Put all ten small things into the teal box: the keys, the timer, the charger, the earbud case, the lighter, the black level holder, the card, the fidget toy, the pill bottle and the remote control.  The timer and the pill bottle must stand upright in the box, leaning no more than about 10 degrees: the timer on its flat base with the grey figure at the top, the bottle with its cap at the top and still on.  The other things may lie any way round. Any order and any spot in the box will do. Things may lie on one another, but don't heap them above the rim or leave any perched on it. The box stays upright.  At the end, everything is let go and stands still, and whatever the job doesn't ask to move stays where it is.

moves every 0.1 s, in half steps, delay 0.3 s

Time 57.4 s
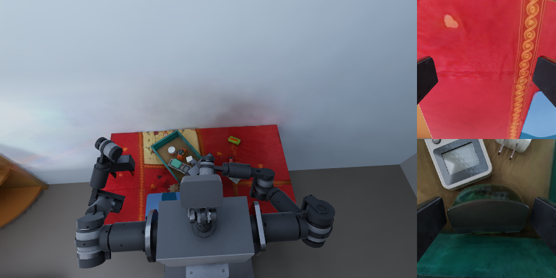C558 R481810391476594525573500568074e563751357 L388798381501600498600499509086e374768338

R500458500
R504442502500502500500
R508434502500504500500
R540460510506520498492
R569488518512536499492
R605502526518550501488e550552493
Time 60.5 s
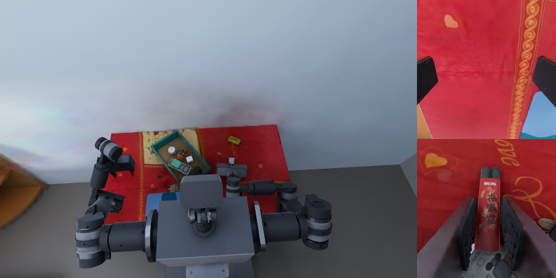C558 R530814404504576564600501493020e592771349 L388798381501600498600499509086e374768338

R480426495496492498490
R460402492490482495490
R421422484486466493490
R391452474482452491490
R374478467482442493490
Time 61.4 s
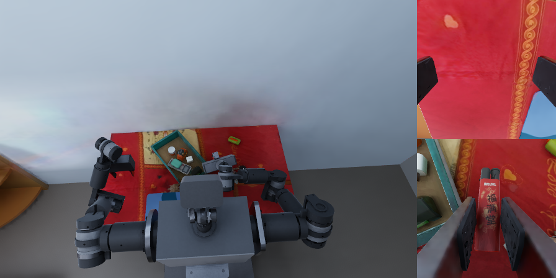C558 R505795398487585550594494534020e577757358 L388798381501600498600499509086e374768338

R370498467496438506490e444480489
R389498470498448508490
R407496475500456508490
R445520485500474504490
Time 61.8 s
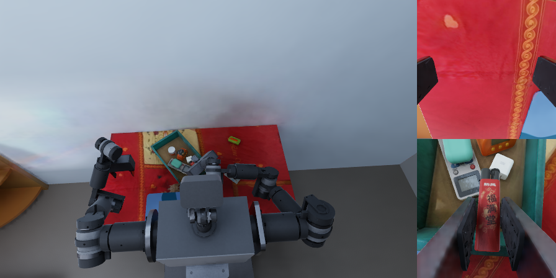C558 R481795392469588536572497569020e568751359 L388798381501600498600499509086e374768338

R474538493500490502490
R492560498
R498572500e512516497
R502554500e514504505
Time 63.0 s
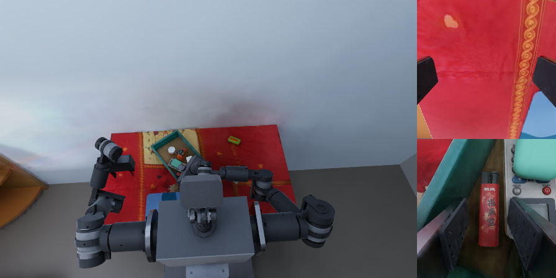C558 R461810386455587522545500589033e561751356 L388798381501600498600499509086e374768338

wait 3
R500478500
R500458500
R508434502498506502500
R514420501494512504500
R540448504481534509504
R562484507469554512500
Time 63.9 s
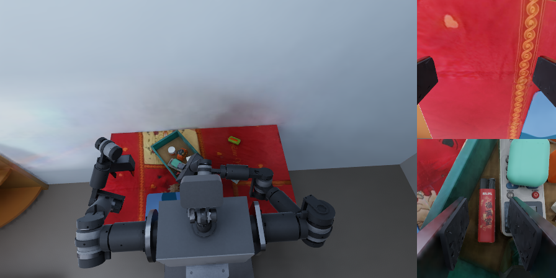C558 R462804387455587523546501589033e562750357 L388798381501600498600499509086e374768338

R580502508461566514506
R588500509459572516505
R592502509459574516506
R590502509459576516505
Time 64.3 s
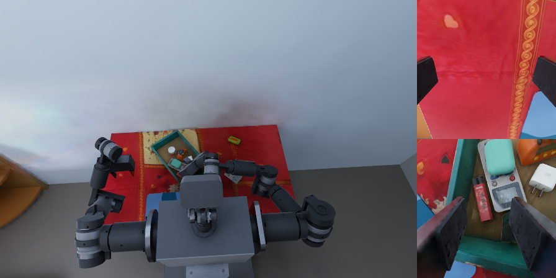C558 R469795387456587521565515574036e567749360 L388798381501600498600499509086e374768338

R590504509459576514507
R592502509459574514505
R590502507459576514506
R590502507459576514505
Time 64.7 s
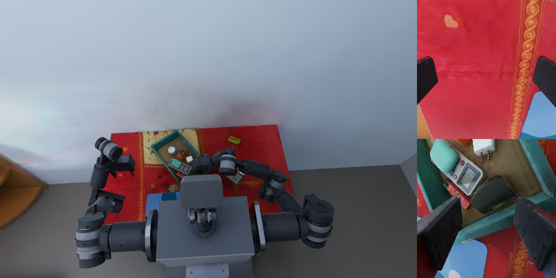C558 R487795389456588519589541519045e579759358 L388798381501600498600499509086e374768338

R590502507461576512507
R590502509459576512505
R590502509459576512506
R590502507461576510505
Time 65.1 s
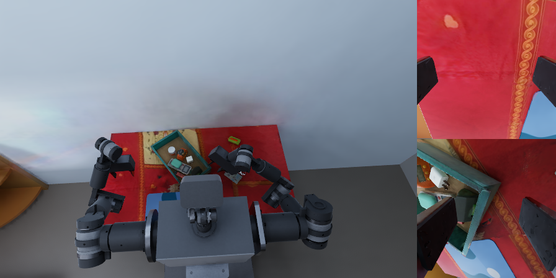C558 R509795391457589516573545448056e588768352 L388798381501600498600499509086e374768338

R588502507461576510507
R588500507461578510505
R578518506466568508505
R568536506470558508500
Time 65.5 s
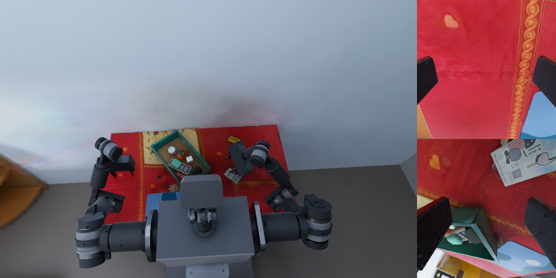C558 R525795392458590514533529410064e593773348 L388798381501600498600499509086e374768338

R544540502480538505500
R522536501492518502500
R508520500496506500500
R502506500
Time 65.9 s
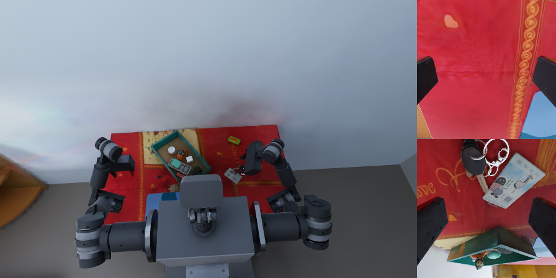C558 R543800394458590512479503402072e597777343 L388798381501600498600499509086e374768338

hold
hold
hold
R502514500
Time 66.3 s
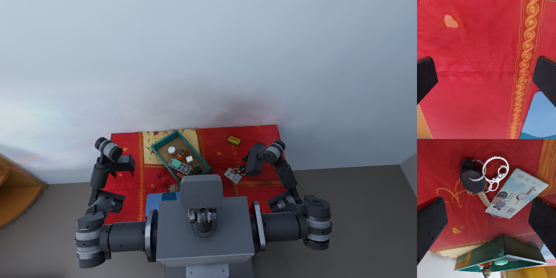C558 R545804394459591511474500404072e598779340 L388798381501600498600499509086e374768338

R502528502
R502538502
R502544502
R500538500
R500530498
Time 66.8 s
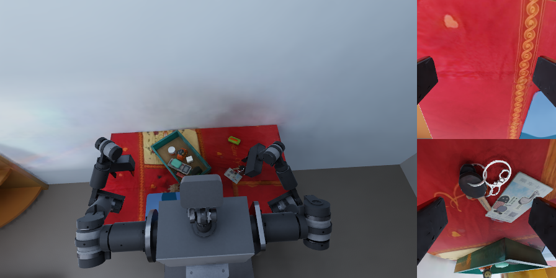C558 R545807394459590511473499404072e599780338 L388798381501600498600499509086e374768338

R500518500
R502508500
hold
hold
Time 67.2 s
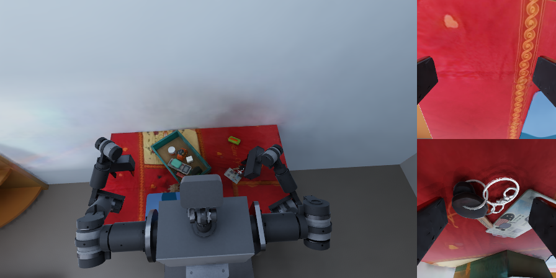C558 R545814394459590511473499404072e600782335 L388798381501600498600499509086e374768338

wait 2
R500504500
R500504500
R500504500
R500504500
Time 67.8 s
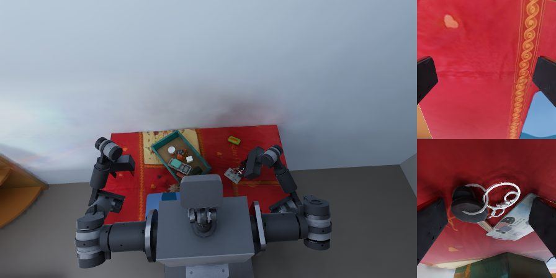C558 R545815394459590511473499404072e600782335 L388798381501600498600499509086e374768338

R500504500
hold
hold
hold
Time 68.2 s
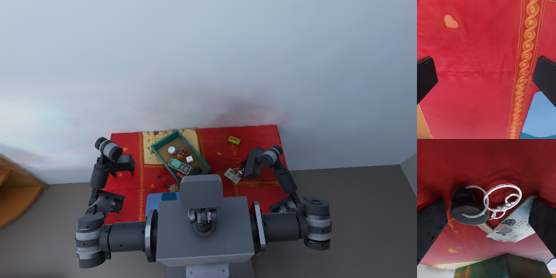C558 R545816394459590511473499404072e600782334 L388798381501600498600499509086e374768338

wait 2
R500500500500500500460
R500500500500500500460
R502498500500500500460
R504500500500500500460
R502500500500500500460
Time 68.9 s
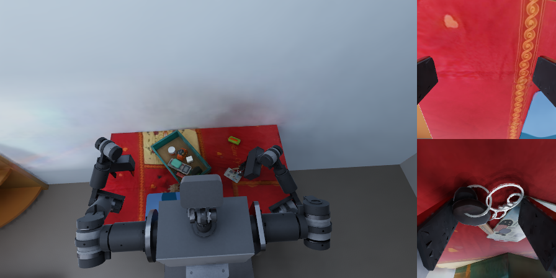C558 R545815394458590511473499404053e600782334 L388798381501600498600499509086e374768338

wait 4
R496480500
R494462500
R470436498
R446414497
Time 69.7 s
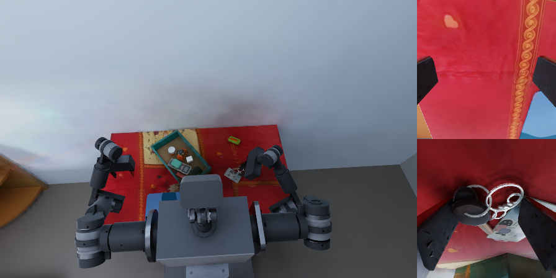C558 R546815394459591511473499404053e599782335 L388798381501600498600499509086e374768338

R410440497502500502490
R386474496504500504490
R376492491
R374498491502500504490e451480513
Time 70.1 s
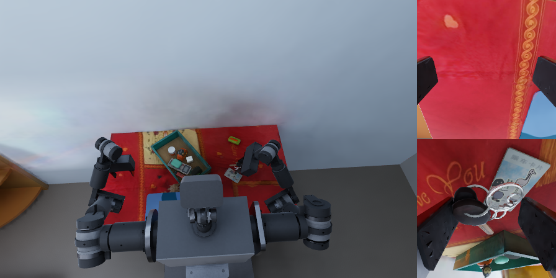C558 R537802394459590511472499404052e593778342 L388798381501600498600499509086e374768338

R372498491e457476518
R376500493502500504490
R374498493
R374498491502502504490
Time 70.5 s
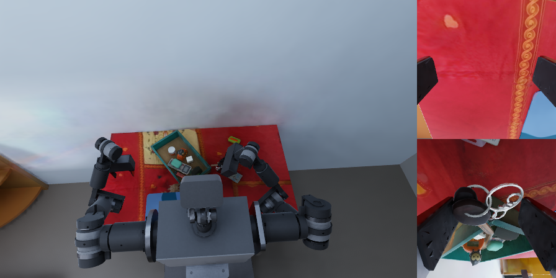C558 R514800393456589512472500404052e581775344 L388798381501600498600499509086e374768338

R374496491e449454519
R376496491502500504490e470432546
R404504497
R428512498
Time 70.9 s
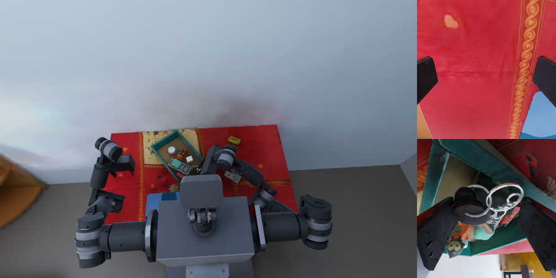C558 R485800391454588513471499404052e567767346 L388798381501600498600499509086e374768338

R460530498
R486546501502500502490
R496540500
R500524500e510496509
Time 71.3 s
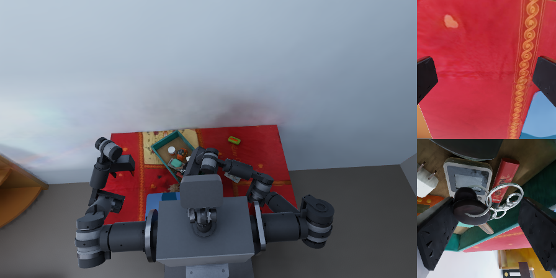C558 R466802390452587514471500404052e562756353 L388798381501600498600499509086e374768338

R500510500500500500514e509490513
R502504502500500500512
R500500500500500500507
hold
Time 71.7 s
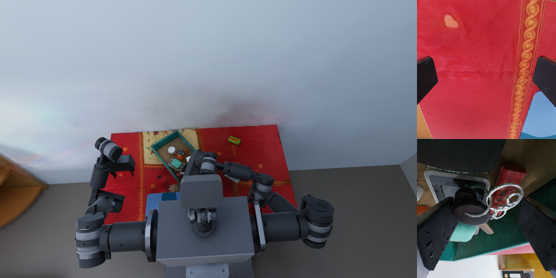C558 R465809390452587514471500404055e563757353 L388798381501600498600499509086e374768338

hold
hold
hold
hold
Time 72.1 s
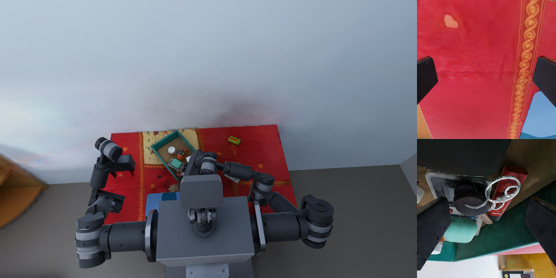C558 R465809390452587515471500404065e563756354 L388798381501600498600499509086e374768338

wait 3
R500480500
R500462500
R506456506
R513458511
R542476530500502502500
R567494550500504502500e561504523
R591502565502506502500e575508522
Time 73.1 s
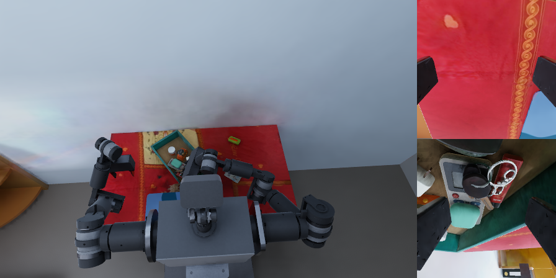C558 R466802390452587515471500404065e565754356 L388798381501600498600499509086e374768338

R600498571502506502500
R606502578500506502500
R604500576502506504500
R604500576502506504494
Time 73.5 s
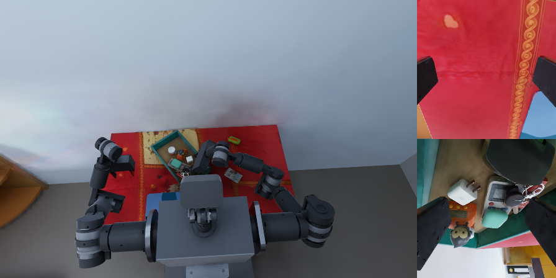C558 R481800401451586517468500405065e576754360 L388798381501600498600499509086e374768338

R604500576500506502494e550510497
R606500576500506502500e540510494
R604502572500506504500
R604500574502508504500
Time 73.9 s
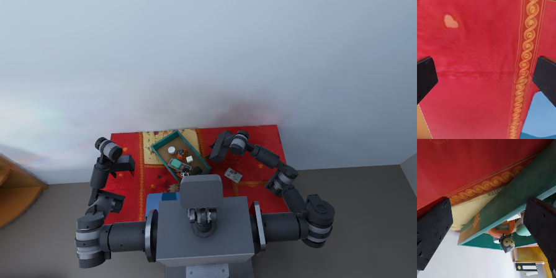C558 R500800415450584519466501406062e590755362 L388798381501600498600499509086e374768338

R602498573502506504500
R591502565500504504500
R577504556500506502500
R546512534e498498502
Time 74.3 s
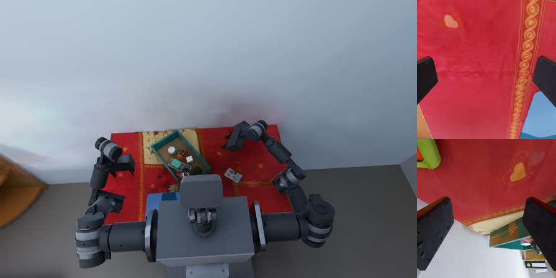C558 R525800433449583522462501408061e599755362 L388798381501600498600499509086e374768338

R523516517e490510497
R508512504
R502504502
hold
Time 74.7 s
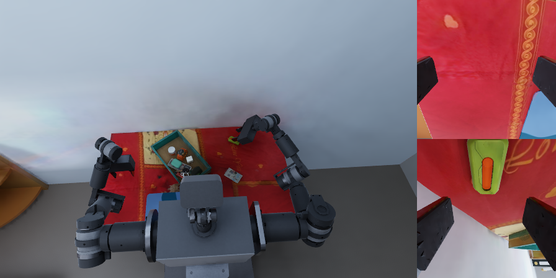C558 R538801443448582524459501409061e602752363 L388798381501600498600499509086e374768338

hold
hold
hold
R500514500
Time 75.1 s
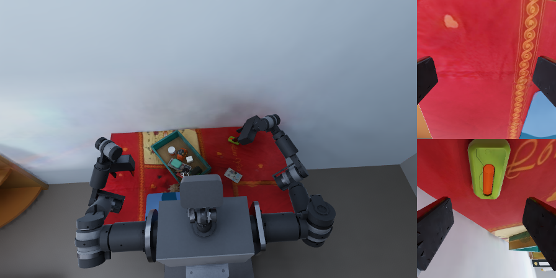C558 R539803443448582524459500409061e601753363 L388798381501600498600499509086e374768338

R500528500
R500542498
R500548498
R500540498
R498532500
R498518500500502500460
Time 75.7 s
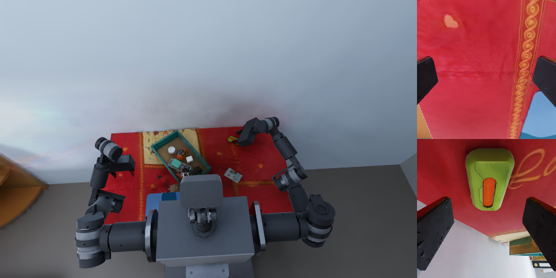C558 R539808443448582524459500409061e601754362 L388798381501600498600499509086e374768338

R500508500500502502460
R502502500500500500462
R500500500500500500465
R500500500500500500464
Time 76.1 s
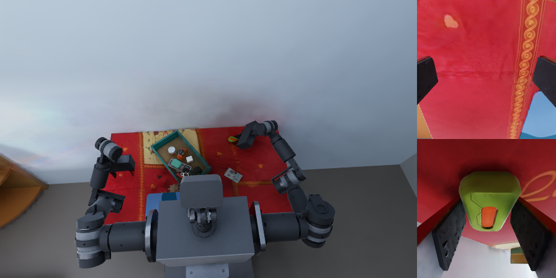C558 R539815443448582524458500409038e600757361 L388798381501600498600499509086e374768338

R500500500500500500465
R498480498
R494458498
R471426484502510500490
R448402469502520498490
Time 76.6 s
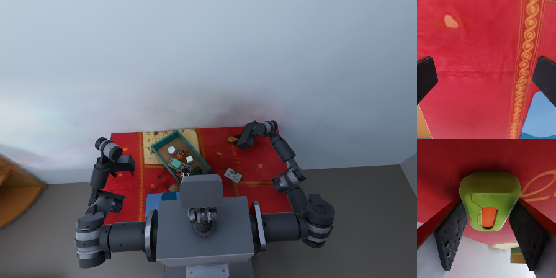C558 R538814443448582524458500409037e600757361 L388798381501600498600499509086e374768338

R419416450504526498490
R399436441506532500490
R389470432506532502490e423544472
R387494432508534502490e408546465
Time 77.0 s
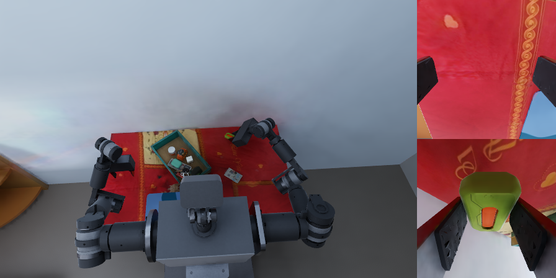C558 R530798438451582530448500415037e600757360 L388798381501600498600499509086e374768338

R386504430508536504490
R383498432510534505490
R385500432510532507490
R383498432512532509490e409494469
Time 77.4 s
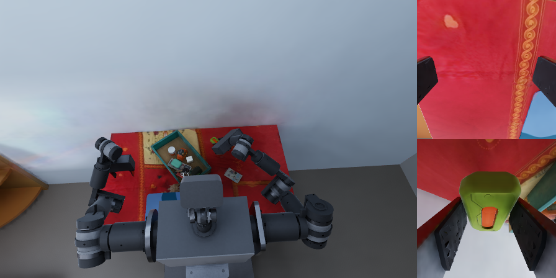C558 R508792425460580546427502432037e585764355 L388798381501600498600499509086e374768338

R401500441510528509490e423482478
R419496450510522507490
R452514469506512504490
R477530489504504500490
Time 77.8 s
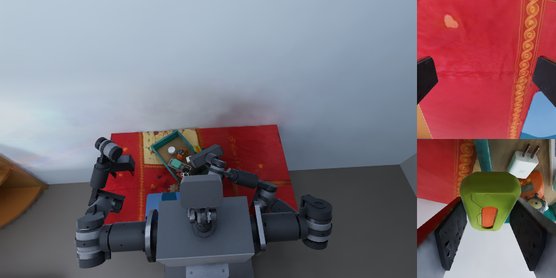C558 R484792411469574560412501453037e567765348 L388798381501600498600499509086e374768338

R494556496e510502503
R498570498e518510501
R504552502500498500514
R502530500500498500512
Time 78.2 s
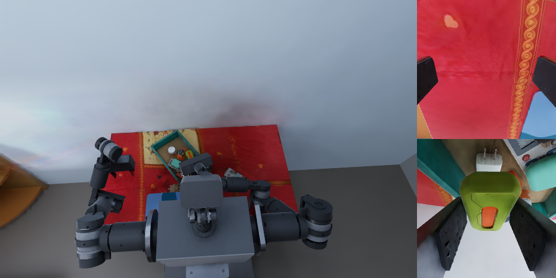C558 R474796405472571565408500461037e560762348 L388798381501600498600499509086e374768338

R500512500500500500507
Re500494506
Re502492508
hold
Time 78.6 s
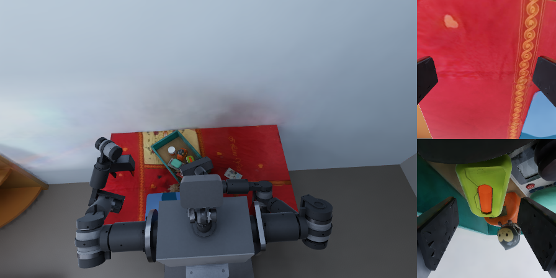C558 R474805405472571565408500460051e562763348 L388798381501600498600499509086e374768338

hold
hold
R502480500
R502458500
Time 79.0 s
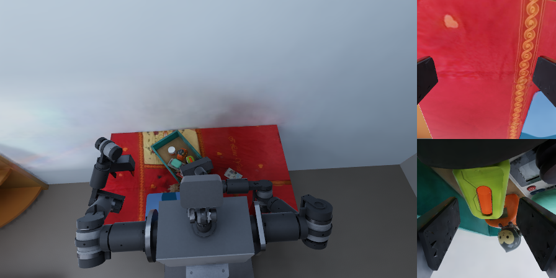C558 R475806405472571565408500460049e563762349 L388798381501600498600499509086e374768338

R520458495498494498500
R541464488496490496500
R581482480492482494507e586506533
R608496470490472491507e623516527
R630504471491468489510
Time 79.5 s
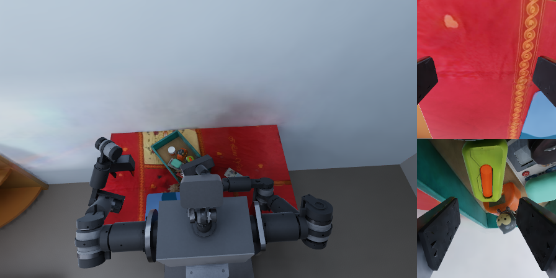C558 R477799404471572563410500457049e567761351 L388798381501600498600499509086e374768338

R632504467488466491507
R632502465490466493509
R632502463490466495507e638518457
R618512468492470498507e619520440
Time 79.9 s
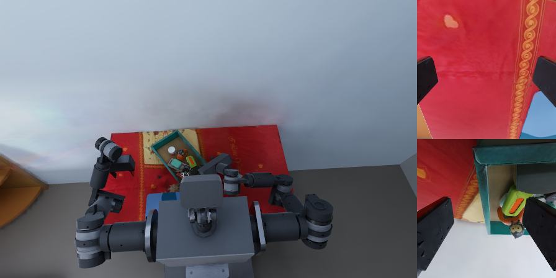C558 R500797397463577551421503439061e590764354 L388798381501600498600499509086e374768338

R604522471494476500505
R565528481496484498500
R535532490496494498500
R512518495e507514478
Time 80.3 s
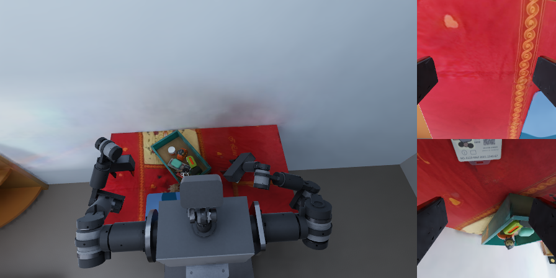C558 R525798390454581537439501421073e617767347 L388798381501600498600499509086e374768338

R504506498e497514486
hold
hold
hold
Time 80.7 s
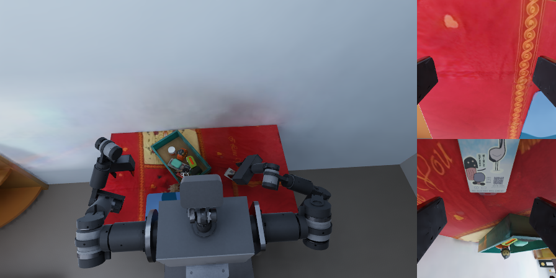C558 R532803388453582532443500418073e626767341 L388798381501600498600499509086e374768338

R500514500
R502528502
R502540500
R502546500e498526466
R500538500e494526468
